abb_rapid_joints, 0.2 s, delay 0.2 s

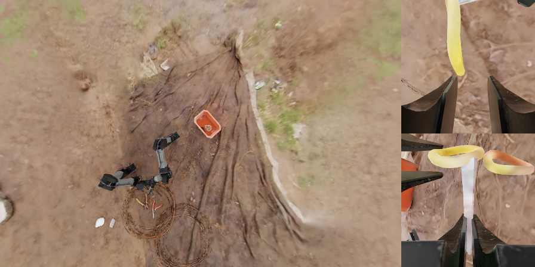R joints 32 101 30 50 -22 55, 297 -21 188, 55 77 -32, 21 -50 -84, 4. L joints -32 104 75 -35 21 60, 338 60 203, 16 -53 -83, -97 6 -23, 30. Camera 384 466 1497, -16 12 -98, 61 79 0
T_ROB_R: MoveAbsJ [31.7,100.6,29.8,50.1,-21.7,55.0], vmax, fine, tool0;
T_ROB_R: g_MoveTo 4.3;
T_ROB_L: MoveAbsJ [-32.1,103.7,75.4,-35.1,21.1,59.9], vmax, fine, tool0;
T_ROB_L: g_MoveTo 29.7;

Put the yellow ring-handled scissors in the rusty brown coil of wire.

T_ROB_R: MoveAbsJ [25.1,103.1,32.6,48.4,-22.9,50.4], vmax, fine, tool0;
T_ROB_R: g_MoveTo 0.0;
T_ROB_L: MoveAbsJ [-27.6,95.1,80.9,-49.7,23.1,64.1], vmax, fine, tool0;
T_ROB_L: g_MoveTo 47.8;
